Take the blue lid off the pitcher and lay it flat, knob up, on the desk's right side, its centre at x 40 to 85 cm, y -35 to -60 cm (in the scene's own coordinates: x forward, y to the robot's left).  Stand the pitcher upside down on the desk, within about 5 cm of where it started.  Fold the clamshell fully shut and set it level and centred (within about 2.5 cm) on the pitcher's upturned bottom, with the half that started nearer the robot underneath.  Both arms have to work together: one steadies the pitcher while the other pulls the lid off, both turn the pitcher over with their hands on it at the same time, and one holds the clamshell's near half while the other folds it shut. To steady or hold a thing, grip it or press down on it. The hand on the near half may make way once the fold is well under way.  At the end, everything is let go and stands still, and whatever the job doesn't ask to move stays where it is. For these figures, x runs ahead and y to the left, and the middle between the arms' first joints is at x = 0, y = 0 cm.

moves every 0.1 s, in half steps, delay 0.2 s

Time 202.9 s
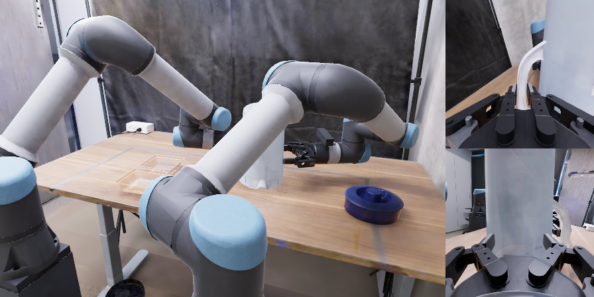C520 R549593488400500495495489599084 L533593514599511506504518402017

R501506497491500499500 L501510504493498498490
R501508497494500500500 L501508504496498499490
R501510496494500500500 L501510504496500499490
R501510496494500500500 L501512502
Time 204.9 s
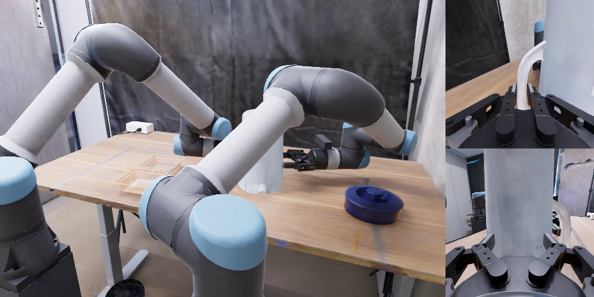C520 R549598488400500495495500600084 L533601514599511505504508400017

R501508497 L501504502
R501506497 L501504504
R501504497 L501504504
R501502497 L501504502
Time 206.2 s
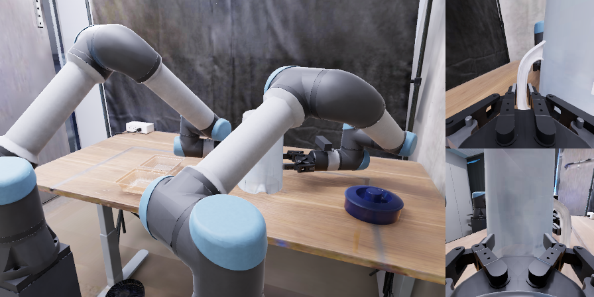C520 R549599488400500495495500600084 L533601514599510505504508400017

R514490497
R518482498
R520476497500504500500
R520476495500506500500
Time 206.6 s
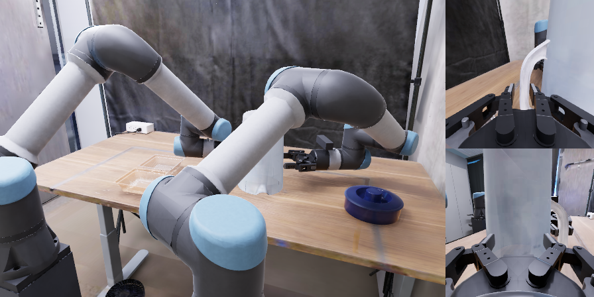C520 R551598488400500495495500600084 L534602514599511505504508400028

R521476493500508500500 L496500499
R521472493500508500500 L494498500
R521472493500508500500 L492496501
R521470493499510498500 L489492499
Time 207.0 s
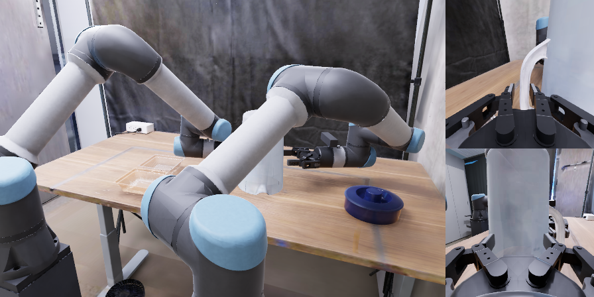C520 R554594487400499499499500600084 L533602514599511505504507400027

R523470492499510498500 L483490500
R523468492501510497500 L480488498
R525468492502508499460 L477484500
R522468490502510499460 L474480498503500501500
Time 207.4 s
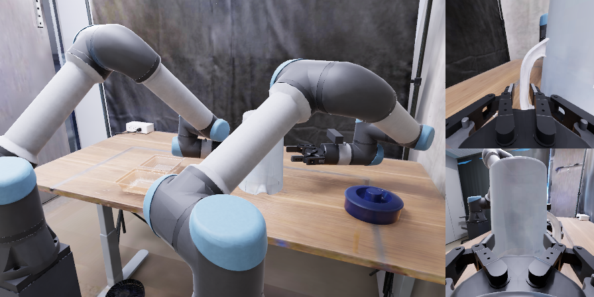C520 R558590486400500504504501600084 L531602514599511505504507400027

R522468490500510500460 L472478499
R518474492499508498460 L472474499504500505500
R514478493501504497460 L472474497505500507500
R511482494502504499460 L472472497507500508500
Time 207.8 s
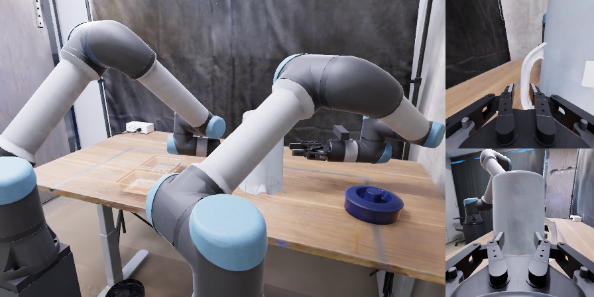C520 R561586484400499509509501600044 L526600515599512506505508400027

R511482494502504499466 L473472497507500508500
R511484494500504500482 L476472498505500507500
R510484492 L478474497505498507500
R509486495499504498500 L480476498504498505500
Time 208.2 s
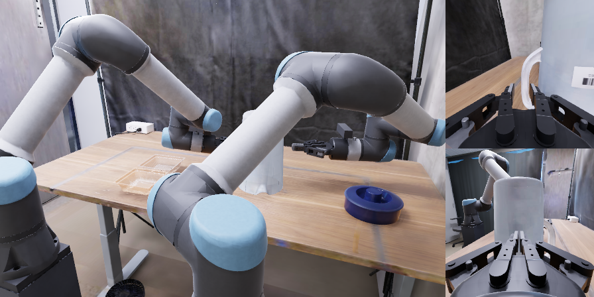C520 R562584484401499511511500599001 L521597514598518506504511401027

R507486495 L485482499
R507486495 L485482499503500503500
R507486495 L487484498503500503500
R507486495502504499499 L484482497504500505500
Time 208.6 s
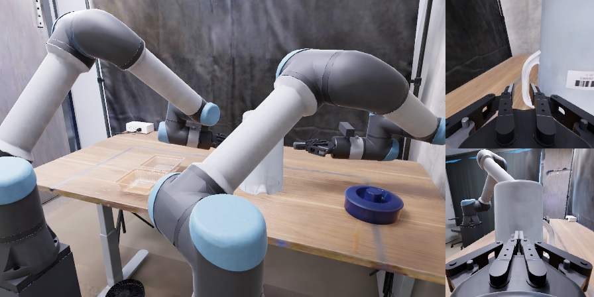C520 R563583483401500513513501599001 L519595514598521508505512401027

R507488495 L487484498
R507488495 L487482498503500503500
R507488495 L489482499
R507488495 L491484499503500503500
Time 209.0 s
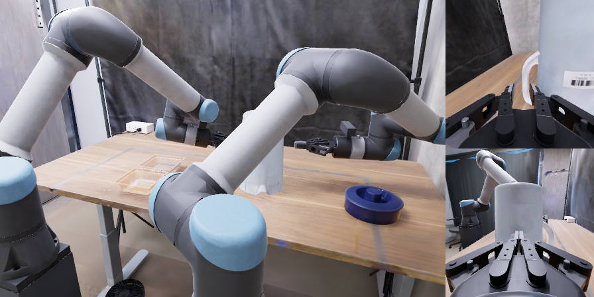C520 R564582483401499514514500599001 L516593514597523508505514401027

R507488495 L491486499
R505488496499502498499 L491486499503500503500
R505488496 L493486498
R505488496 L494486500
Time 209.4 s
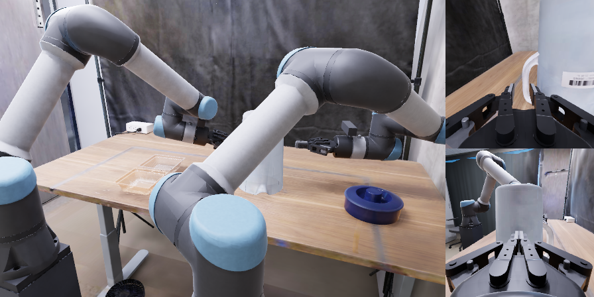C520 R564582482401499514514500599001 L515592514596525508505515401027

R506490498 L496486499503500501500
R506490498 L494488500
R504492499502502499499 L495488498
R505492496 L497488499
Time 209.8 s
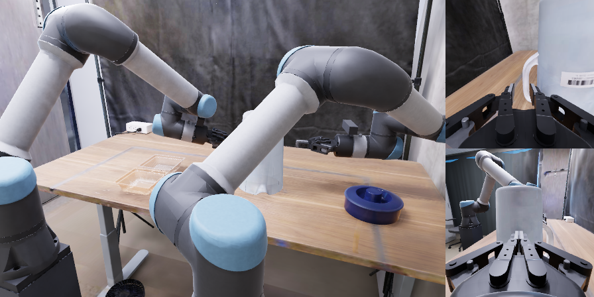C520 R565581482401500515515501599001 L514591514596527509505515401027

R505492496 L499488498
R505492496500502500499 L499490498
R504492499 L497490499
R506490498 L497490499
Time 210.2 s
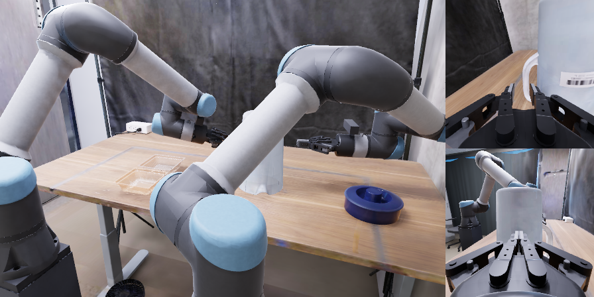C520 R565580482401499515515500599001 L513591514596527509505515401027

R505490496499502498499 L497490499503500501500
R505492496 L499490498
R503492497 L499490498
R504494499 L502490499
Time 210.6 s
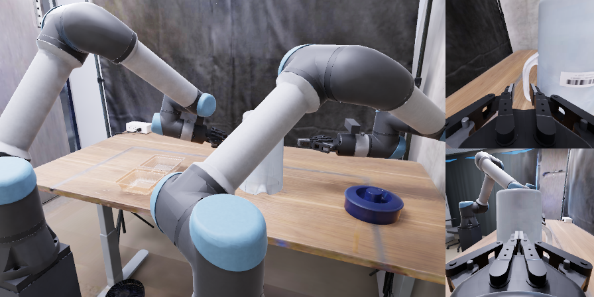C520 R566579481401500517517501599001 L513591514596528509505516401027

R502496499 L502490499
R502496499 L501492497
R502496499 L499494498
L499494498
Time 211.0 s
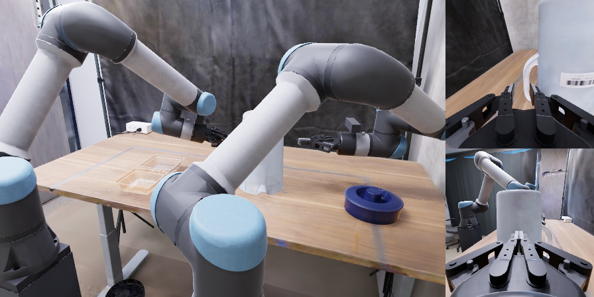C520 R566579481401500517517501599001 L513590514596527509505516401027

L499496498
L501496497
L501496497
L502496499
L502496499
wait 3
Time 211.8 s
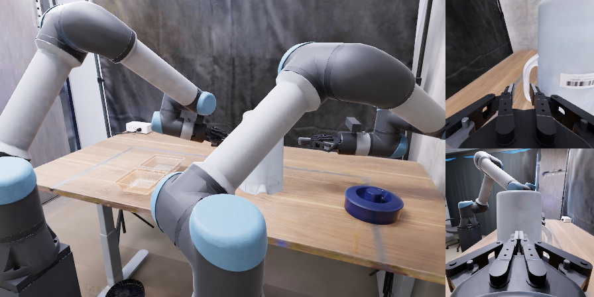C520 R566579481401500517517501599001 L513590514596527509505517401027

L500500494501500502500
L497502478498496507500
L490508453499492515500
L479516427498488526500
L461526406501488534500
L439532390504486541500
L411538378508486548500
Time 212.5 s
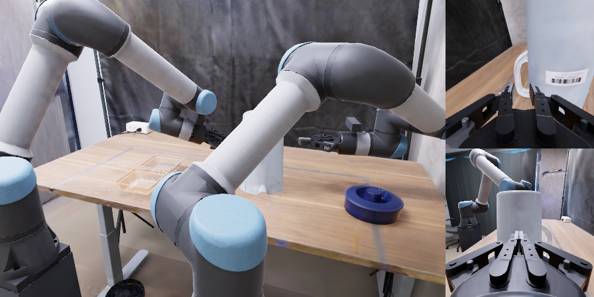C520 R566579481401500517517501599001 L510592503590540515508517402027

L382540374513488557500
L351542376517490562500
L325538385522494564500
L307532400527498565500
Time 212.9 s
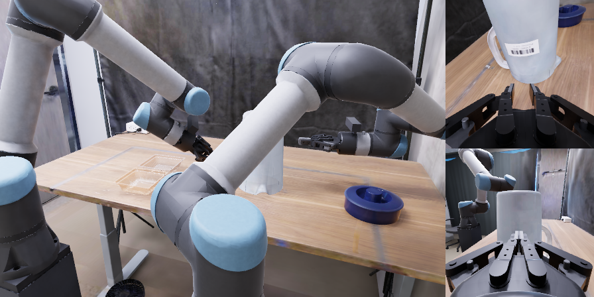C520 R566579481401500517517501599001 L490599480571566525509527404027

L296522418529502564500
L297512439532506561500
L308502459532508557500
L329494477530510549500
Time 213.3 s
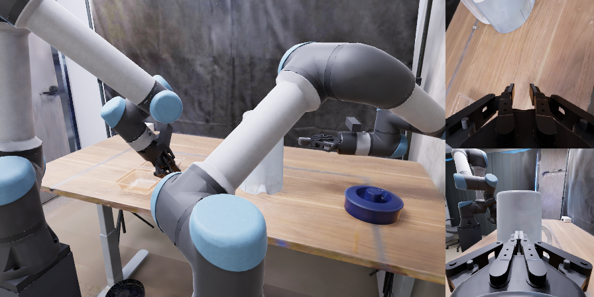C520 R566579481401500517517501599001 L454604465540583538495544410027

L359490490527508541500
L394490499521508531500
L436492499513506519500
L470496500505502509500
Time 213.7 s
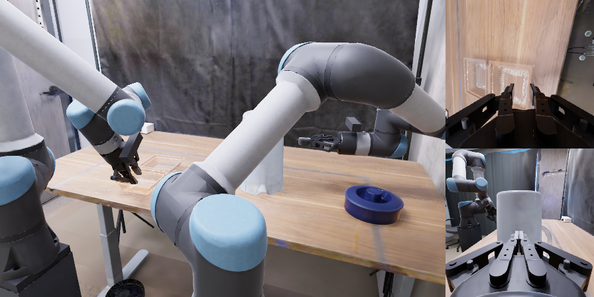C520 R566579481401500517517501599001 L428602462520583551476555420027

L491500499
hold
hold
hold
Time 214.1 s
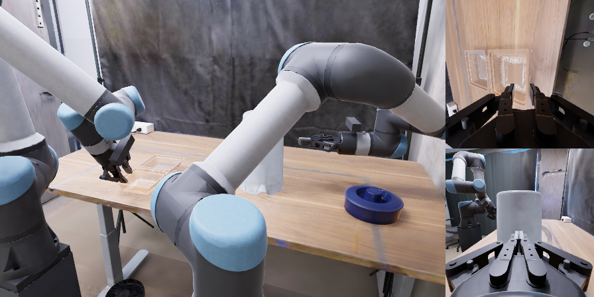C520 R566579481401500517517501599001 L424602462518583553474556421027

L498506501
L500510500
L503520501
L503526501
L503532503
L502532506
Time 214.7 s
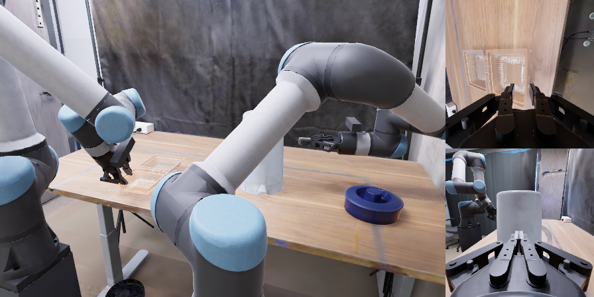C520 R566579481401500517517501599001 L424605462517583553474556421027

L503530509
L502526512
L505524513
L505524513
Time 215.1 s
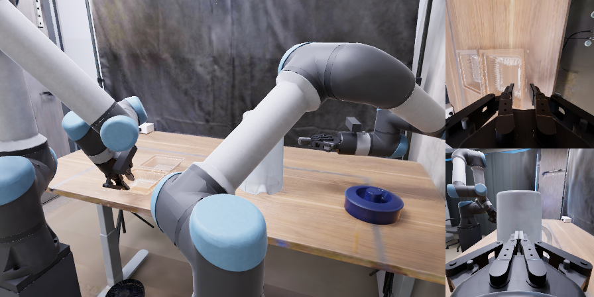C520 R566579481401500517517501599001 L425610463517583553474556421027

L505522513
L505520513
L505514509
L505510507
